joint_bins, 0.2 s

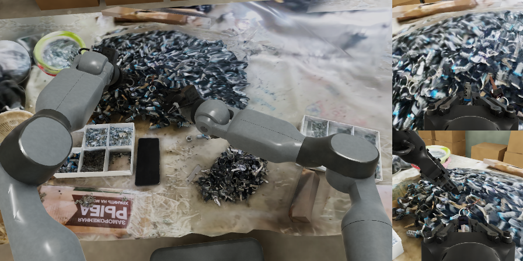R joints 8 71 -60 69 82 -17 14, 726 137 81, 67 55 -50, 63 -77 -1, 21. L joints 139 72 -61 -44 -123 27 17, 787 207 91, 53 -25 -81, -42 -91 1, 14. Camera 127 61 931, 46 -5 -89, -11 -99 0

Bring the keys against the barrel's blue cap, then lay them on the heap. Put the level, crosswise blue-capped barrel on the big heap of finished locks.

127 128 128 127 128 129 128 0 129 128 128 129 128 127 128 0
